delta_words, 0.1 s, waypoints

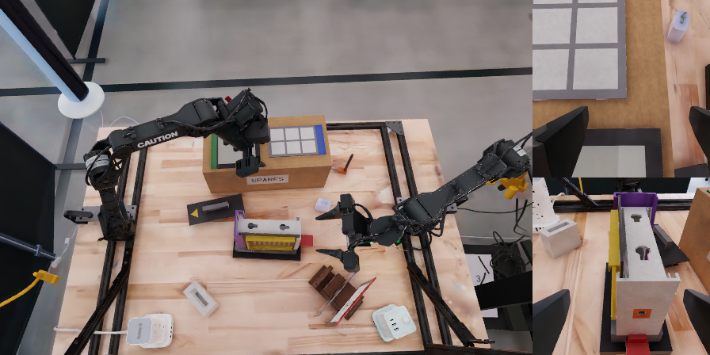R 135 836 220, -91 42 4, 5 0 100, 79. L -19 826 452, 54 84 2, 5 0 -100, 69. Camera 1034, 0 91 41, 100 1 0

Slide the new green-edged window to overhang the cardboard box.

R right 0 tipaway 0 open 1 L down 1 away 25 ccw 1 tipleft 2 open 1
